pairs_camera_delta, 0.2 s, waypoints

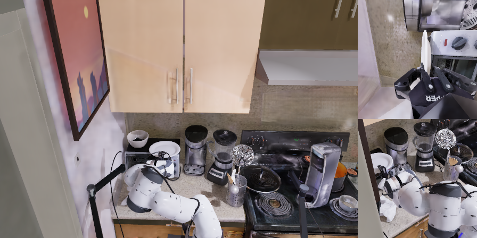R -111 247 1928, 14 -47 87, 1 88 48, 21. Camera 1397, 0 -87 -49

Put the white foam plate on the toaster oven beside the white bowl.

position x=-2 y=+0 z=+7 rotation rx=+1.1 ry=-0.5 rz=+0.0 grip=+3
